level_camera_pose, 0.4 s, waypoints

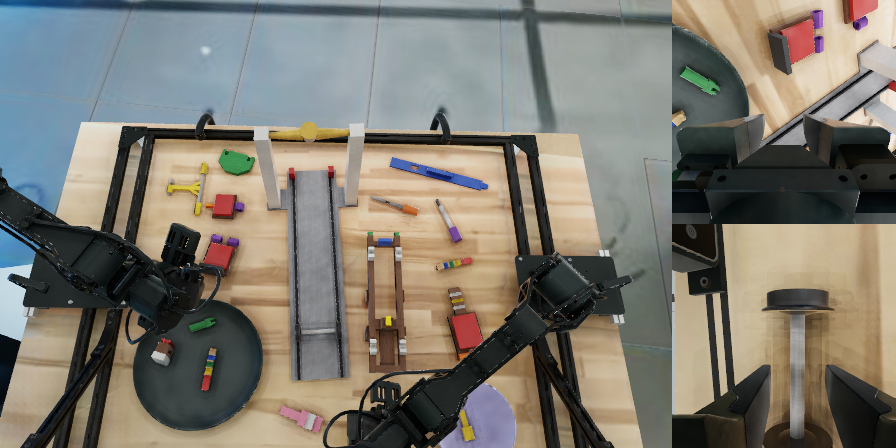R 92 1003 -4, -28 93 -23, 8 27 96, 29. L -245 882 280, 36 88 31, 33 -43 84, 34. Camera 1037, 2 92 40, 100 -2 0
R523751249472593477508527596029 L439721320536588531533457584034

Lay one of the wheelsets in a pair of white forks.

R522753248472593476508527596029 L439721320536588531534457584034
